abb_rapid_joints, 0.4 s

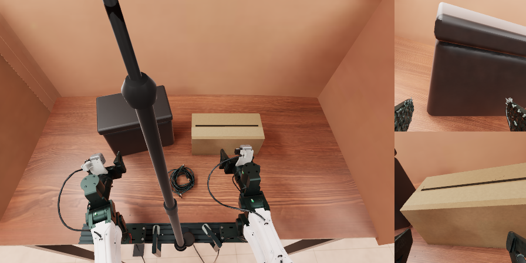R joints 8 33 12 9 -5 13, 281 -200 197, 95 21 -22, 15 -96 -25, 85. L joints 19 19 7 3 16 -12, 257 292 203, 99 6 -14, 10 -97 24, 85. Camera -166 -41 1002, 56 -2 -83, -1 -100 1
T_ROB_R: MoveAbsJ [7.7,33.1,11.6,8.6,-5.3,13.4], vmax, fine, tool0;
T_ROB_R: g_MoveTo 84.8;
T_ROB_L: MoveAbsJ [19.0,19.3,7.2,3.4,15.9,-12.1], vmax, fine, tool0;
T_ROB_L: g_MoveTo 84.7;

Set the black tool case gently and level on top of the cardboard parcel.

T_ROB_R: MoveAbsJ [12.3,52.2,23.1,15.4,-10.3,28.7], vmax, fine, tool0;
T_ROB_R: g_MoveTo 77.1;
T_ROB_L: MoveAbsJ [32.2,32.4,15.2,10.4,33.5,-27.0], vmax, fine, tool0;
T_ROB_L: g_MoveTo 77.0;
